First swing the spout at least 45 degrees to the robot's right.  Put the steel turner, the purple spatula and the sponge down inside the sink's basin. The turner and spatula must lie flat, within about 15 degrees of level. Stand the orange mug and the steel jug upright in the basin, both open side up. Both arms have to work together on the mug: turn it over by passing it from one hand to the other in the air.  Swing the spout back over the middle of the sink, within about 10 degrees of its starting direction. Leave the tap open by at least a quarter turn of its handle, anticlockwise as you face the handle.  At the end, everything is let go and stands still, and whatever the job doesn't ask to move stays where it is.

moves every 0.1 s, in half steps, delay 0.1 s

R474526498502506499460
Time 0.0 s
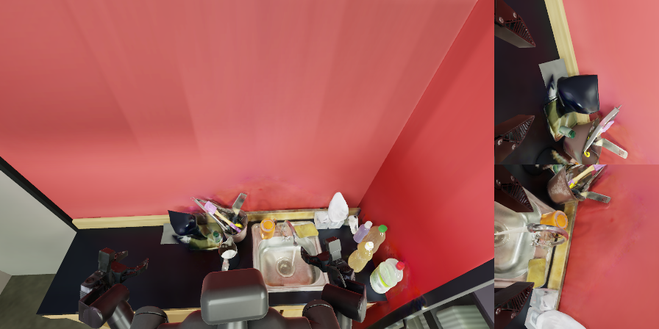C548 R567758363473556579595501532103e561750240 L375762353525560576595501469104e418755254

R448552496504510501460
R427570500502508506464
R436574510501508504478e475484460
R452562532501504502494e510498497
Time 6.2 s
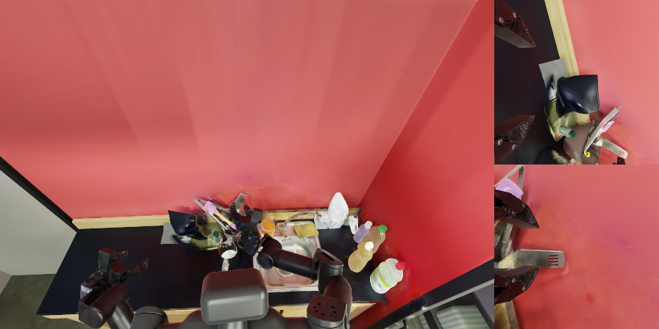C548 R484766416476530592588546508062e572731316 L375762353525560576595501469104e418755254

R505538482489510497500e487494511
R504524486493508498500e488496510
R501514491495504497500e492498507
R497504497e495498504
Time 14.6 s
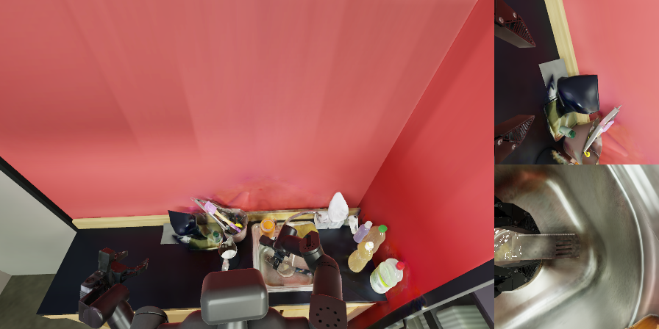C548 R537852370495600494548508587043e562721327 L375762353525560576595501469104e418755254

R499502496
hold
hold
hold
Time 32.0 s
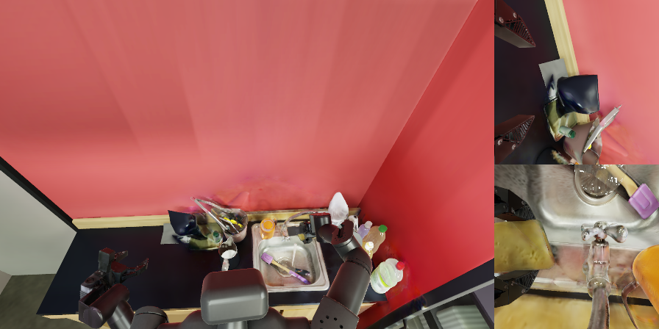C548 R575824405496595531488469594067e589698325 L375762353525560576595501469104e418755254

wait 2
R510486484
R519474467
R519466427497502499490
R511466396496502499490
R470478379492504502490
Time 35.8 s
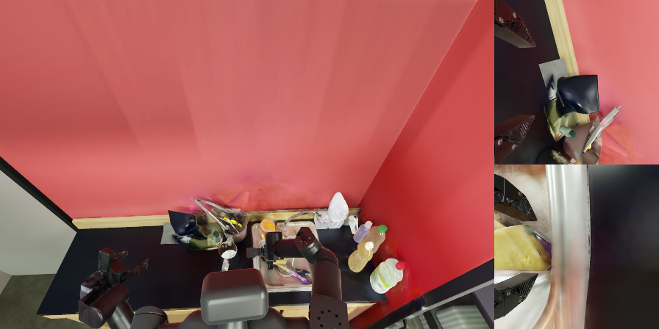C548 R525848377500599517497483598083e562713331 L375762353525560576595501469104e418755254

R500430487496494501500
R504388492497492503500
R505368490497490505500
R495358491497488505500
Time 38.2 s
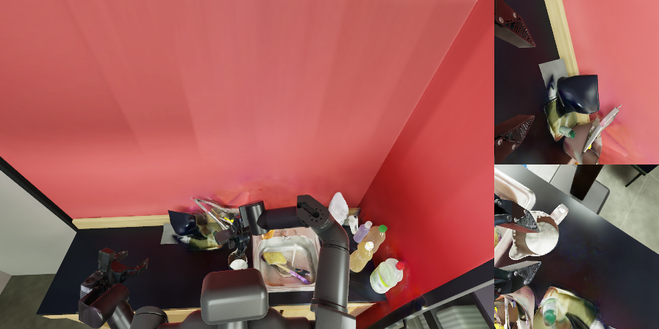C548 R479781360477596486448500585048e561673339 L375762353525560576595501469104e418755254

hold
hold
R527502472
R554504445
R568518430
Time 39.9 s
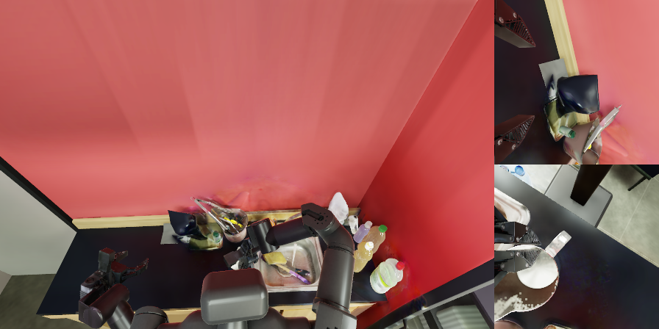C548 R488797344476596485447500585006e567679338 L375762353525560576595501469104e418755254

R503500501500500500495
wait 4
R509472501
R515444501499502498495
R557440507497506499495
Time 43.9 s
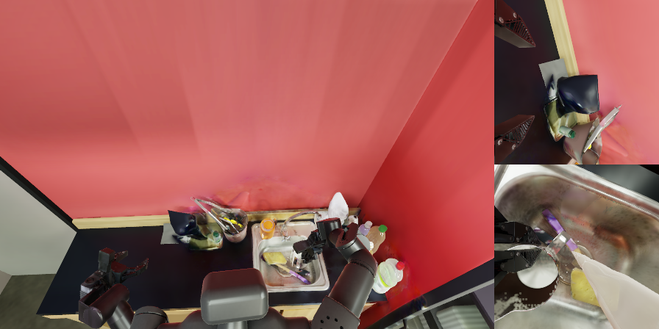C548 R572827367482598487462505592010e591699324 L375762353525560576595501469104e418755254

R500500500500500500526
R501500497500500500511
hold
hold
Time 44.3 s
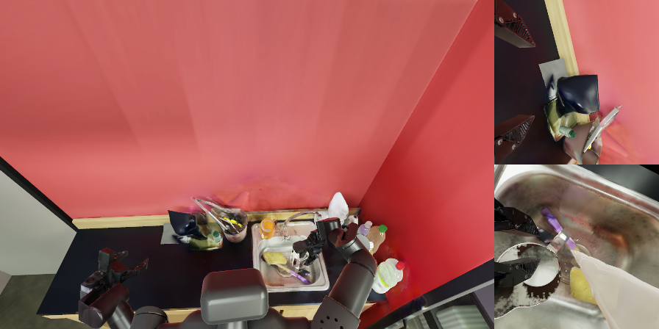C548 R571827367482598487461505592036e591699324 L375762353525560576595501469104e418755254

hold
hold
R503464501
R503428501
R501388510501502502500
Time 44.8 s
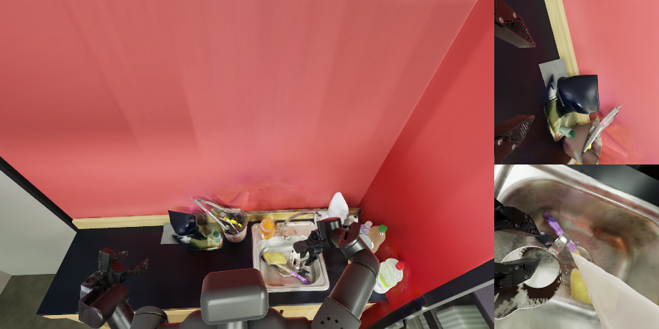C548 R572821366483598486462506592036e595693322 L375762353525560576595501469104e418755254

R501368510501504504500
R493360517504506505500
R486364521504506505500
R449396537503510510540
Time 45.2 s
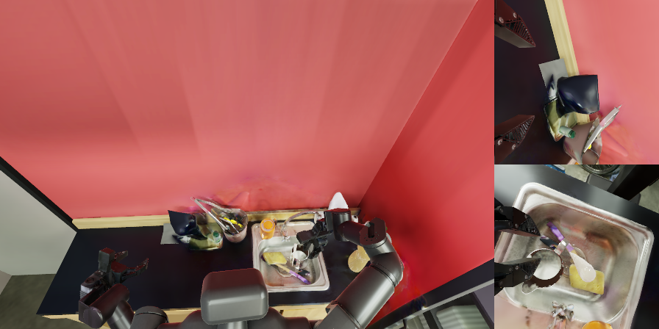C548 R572796367480597486465506593036e602679317 L375762353525560576595501469104e418755254

R420426551502516514540
R392460558501518516540
R380480566501518516540
R385498573500516515529
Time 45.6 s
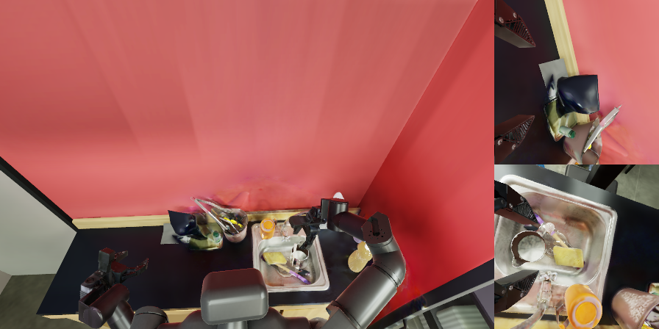C548 R553786379468594491478502598085e598676320 L375762353525560576595501469104e418755254

R391506581500516513519
R408514594501512508507
R419520601500506506500
R438520583499504504500
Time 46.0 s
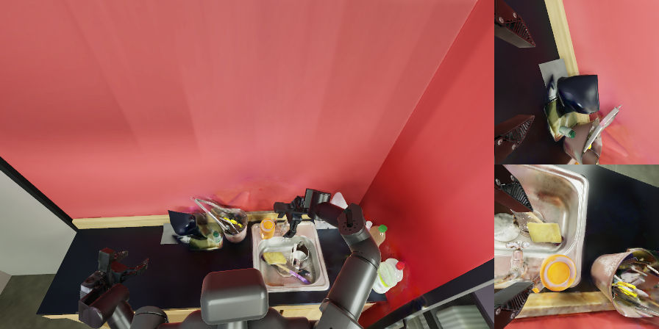C548 R535786398461592495487500599104e584682330 L375762353525560576595501469104e418755254

R453520563
R474512531
R486506509
R496502499
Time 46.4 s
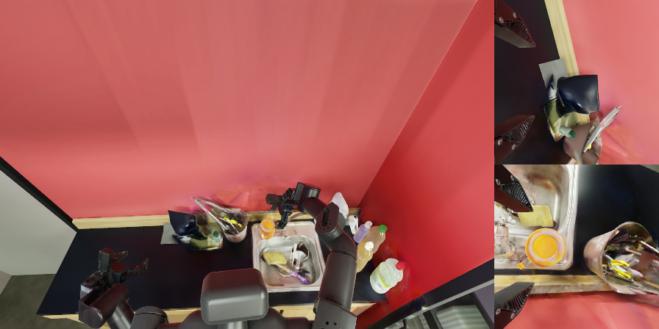C548 R529789406461592495488500599104e572690335 L375762353525560576595501469104e418755254

hold
R496500499
R493500498
R495500497
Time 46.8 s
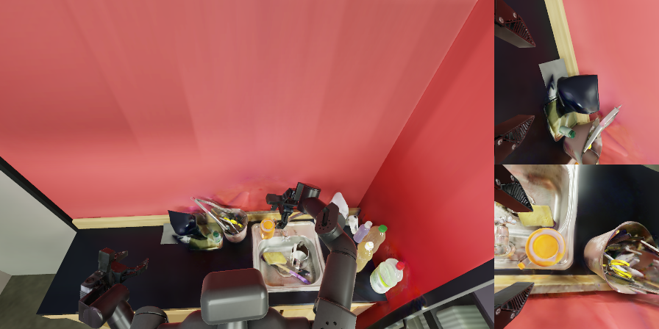C548 R529789406460592495488500599104e572690336 L375762353525560576595501469104e418755254

hold
hold
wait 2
R489528499501502502500
R479554498
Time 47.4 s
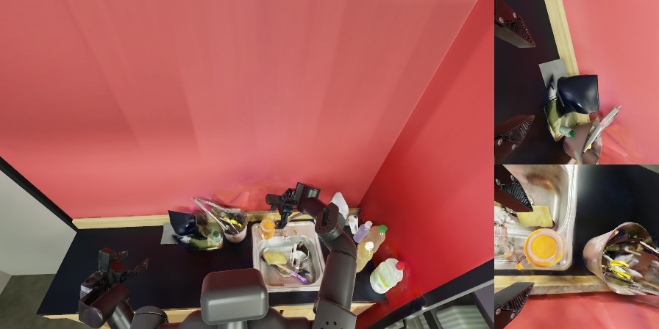C548 R528790407460591496488499599104e570693336 L375762353525560576595501469104e418755254

R472576490
R468578491
R474564491
R481548493
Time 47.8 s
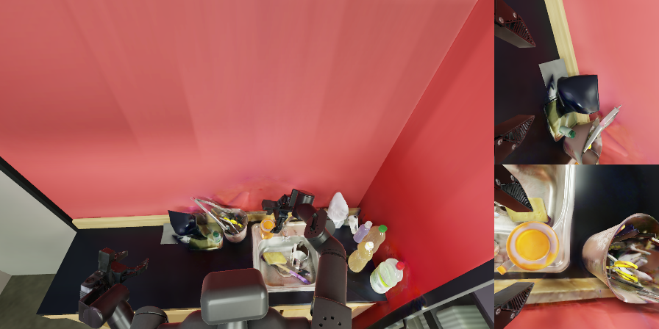C548 R522803405459591495488500599104e564701336 L375762353525560576595501469104e418755254

R492524496500500500460
R497510497500500500460
R502500499500500500463
R504500501500502500478
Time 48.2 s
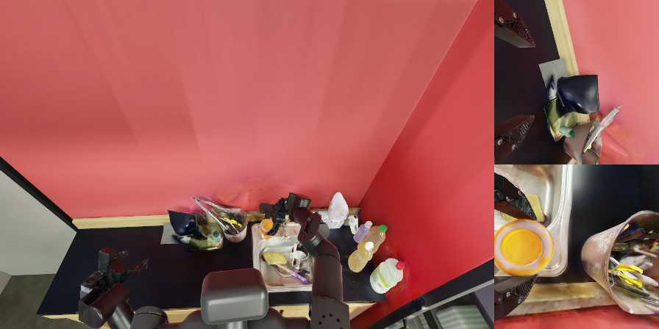C548 R521806405459591495488500599083e560706335 L375762353525560576595501469104e418755254

R504502499500500500481
R504500501500500500481
R503500501500500500480
hold
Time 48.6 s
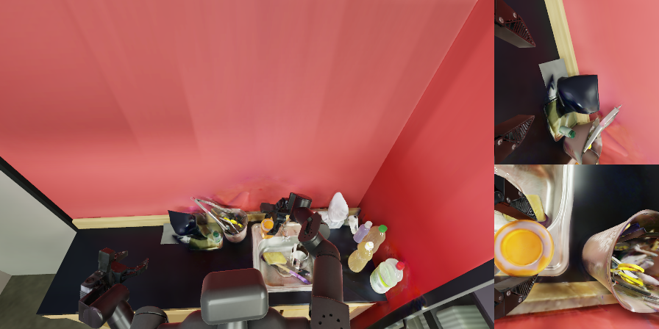C548 R521806405459591496489500599083e561705335 L375762353525560576595501469104e419755254

hold
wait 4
R500474494 L537500499509512508460
R500448487 L577502498518524515460
R500414475487508504490 L617508492526534521460e563494415
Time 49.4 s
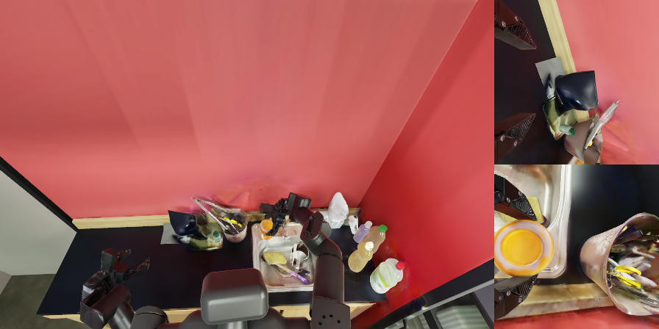C548 R520803403459591495488500599083e565700335 L382761353528556578591509461082e422754249

R494398462473518509490 L637512490531540524460e536474377
R484404449458526513490 L646518478527544525465
R477412442447532517490 L645522475528546527474
R477422440441534519490 L643504480533548525487e489466426
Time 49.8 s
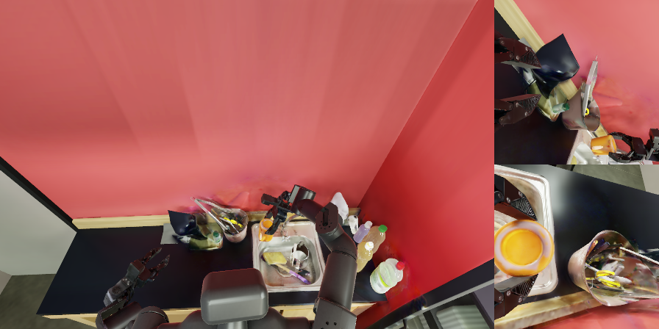C548 R517785392448582476504530595083e573689335 L410760353542543580571539442035e428751232

R479426440441536519490 L637500475533550523500e465468444
R479428442441536519490 L631484471539554523500
R479426440441536519490 L629472469542558520500
R479426440441536519490 L616460469543558518500e413488515
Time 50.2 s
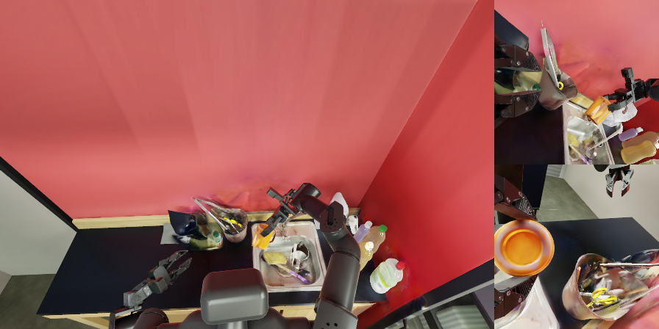C548 R511770378429559461519569569083e576687334 L438756348565530570539566436032e421747227

R480426437441534519490 L609446472548560518500e398490537
R480428437441534519490 L600444464546562519500
R478428438441534519490 L595434468547562514500
R481430439441534519490 L588428468549562514500
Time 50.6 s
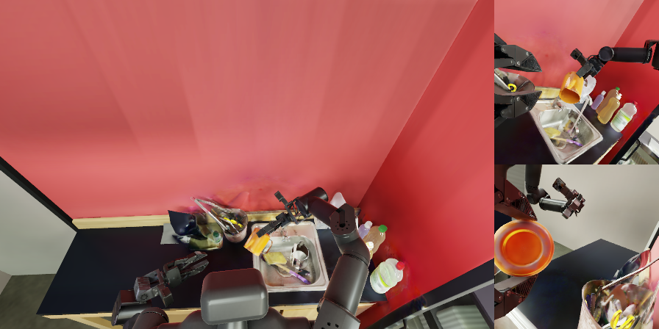C548 R506754366413530462520594528083e584687330 L459744340588518545506588453032e406746237

R482434437443532518490 L586424468550562513500
R485440440447530517490 L585422469550562513500
R487444441449528516490 L585422469550562513500
R491454452458522513490 L566436477544548511500
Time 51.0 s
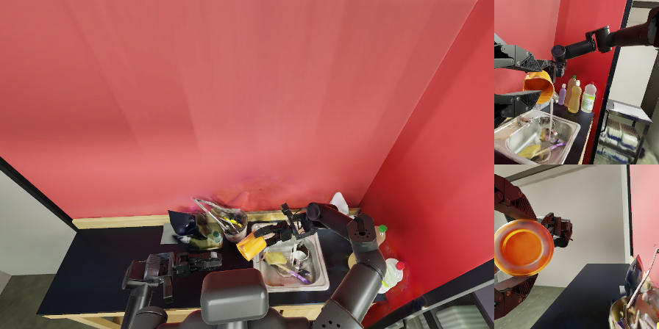C548 R501741355403506477509599486083e596688322 L476730332598516509485598488032e396746260

R495466458466518511490 L550450486534536508500
R498482475483510505490 L525474494516520505500
R504498486 L509490501507506502500
hold
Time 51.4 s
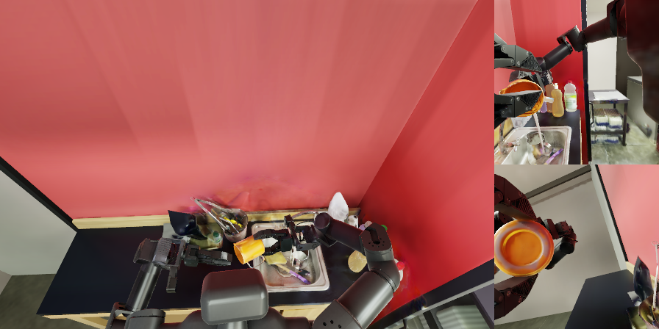C548 R500737350401498484503596472083e602688316 L483723330598520496480598505032e394744275

hold
hold
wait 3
L521504514
L543508530
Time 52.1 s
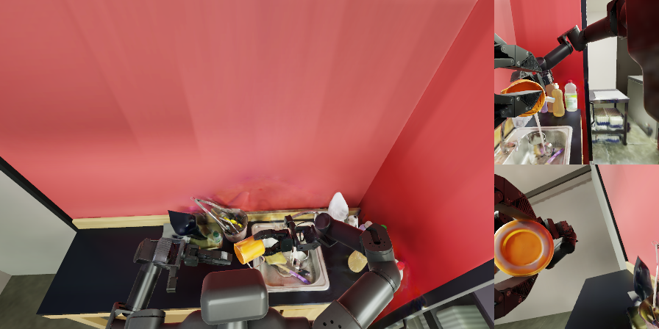C548 R500737350401498484503596472083e603688316 L484724332598520496480598505032e396745277

L556506539
L559504540
L548502531
L536500520
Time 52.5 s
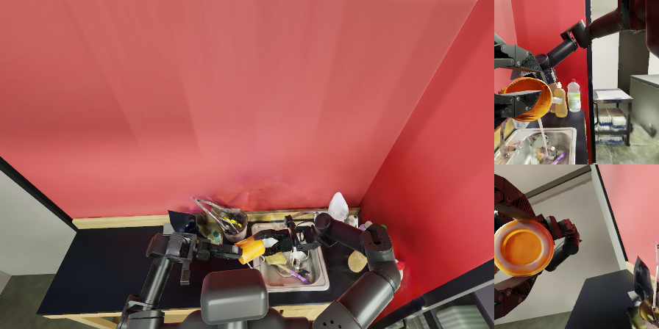C548 R500737350401498484503596472083e603688316 L494726339598520496480598505032e403747283

L518498511500502500468
L508498504500502500468
L501498502500500500478
L500502500501500502491
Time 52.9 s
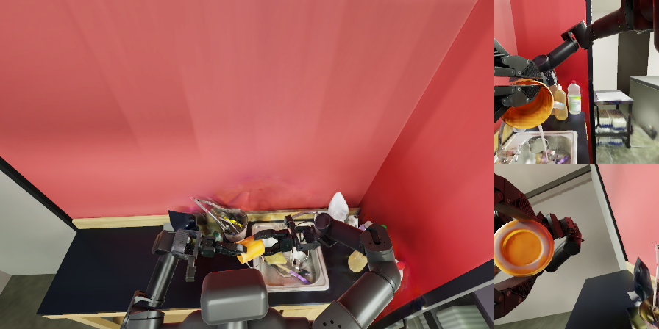C548 R500736350401498484503596472083e603688316 L497726340598519495481598505011e406747286

L500502500501500502491
L500502500501500502491
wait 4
R500502500500500500522
R500502500500500500522
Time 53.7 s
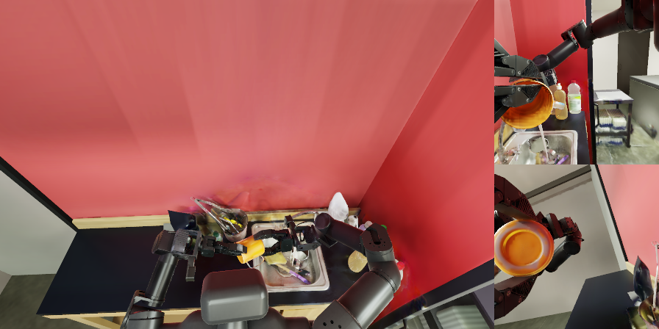C548 R500737349401499484503596472084e603688316 L497726340598520495480598506011e406747286

R499498503498500501519
R499498503499500503510 L500494500
L500494500
hold
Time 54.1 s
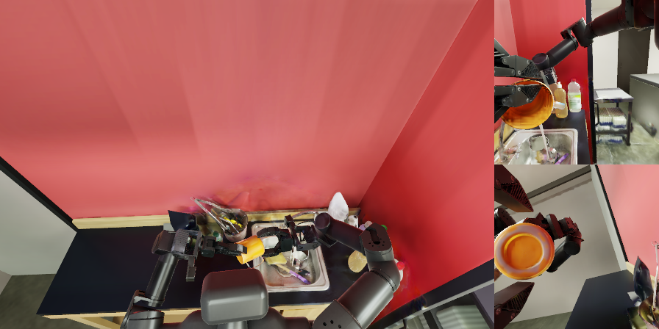C548 R500737350401498484503596472104e602688316 L497726340598520496480598506010e406747286

hold
hold
R536500507
R573500512
R611510525513502489460
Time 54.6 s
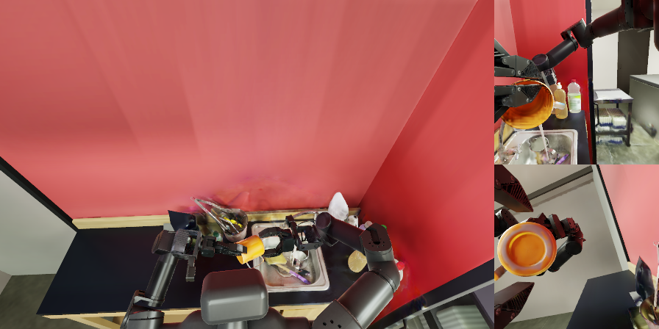C548 R507737350402498483503596472104e604688315 L497726340598520495480598506010e406747286

R626518533526500483460
R618518542543500476463 L512528511483486505491
R601522541555500468478 L526556521468474510491
R592520540559498467494 L542586520452464513491
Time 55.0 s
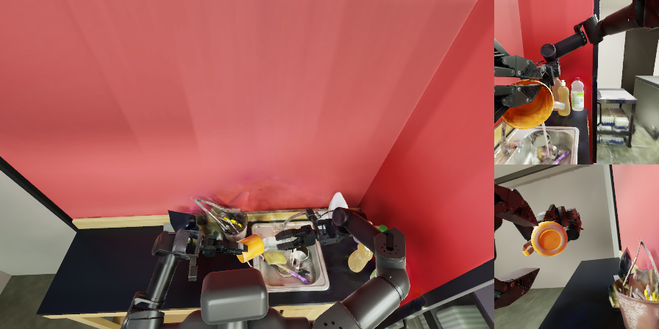C548 R531744356404521484521598499064e609685308 L499731343597524503476597493010e409749281

R587520537559498467500 L550600526444456516491
R586520538559496467500 L553604523440454517491
R587522537559496467500 L557600520442454514491e553520437
R589522541559496467500 L559596519442454514491e551514456
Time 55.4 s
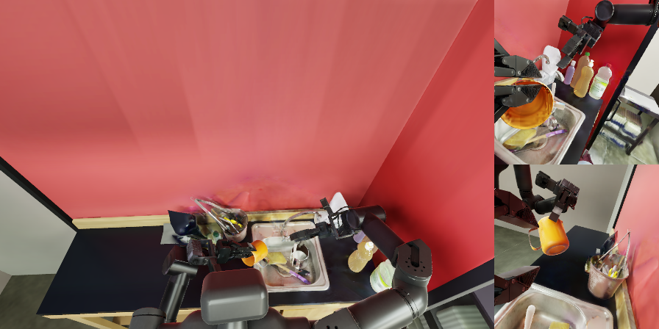C548 R549750364413550496545581539063e615682297 L508753352588542522476580446010e420755268

R592524544557496467500 L558600517442456516491
R595526556557496467500 L557586515447462513491
R600530563557496467500 L557574515452464509491e568504514
R602530575552498471500 L550570518457466510491e552498532
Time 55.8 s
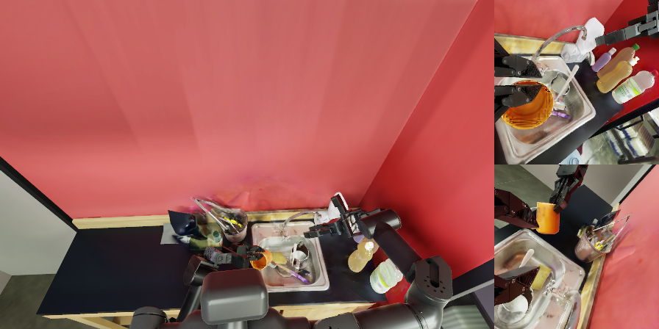C548 R569756376428567518559544568063e619682288 L517773357574561528491550414010e433757265

R600534582546498473500 L545566517462472512491
R598538590538500475500 L544568520462472512491
R591538593533498477500 L544572520461470510491e519484586
R572532576526498481500 L540584519464472513491e504478604
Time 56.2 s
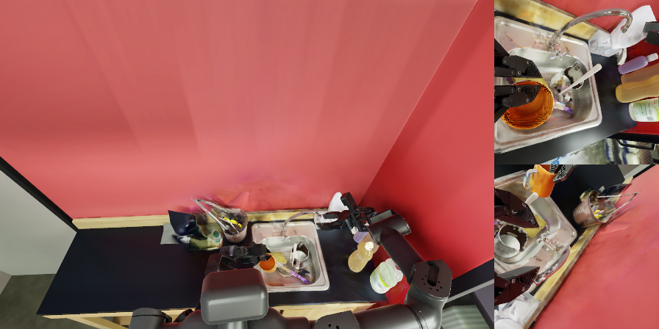C548 R588761396440570539563510577063e618684290 L525789360563574523510521403010e441755275

R555528554519500486500 L530598522466474517491
R531518524508500491500 L521606519471478515491
R512512505 L516606516478484511491
L507606508486490509491
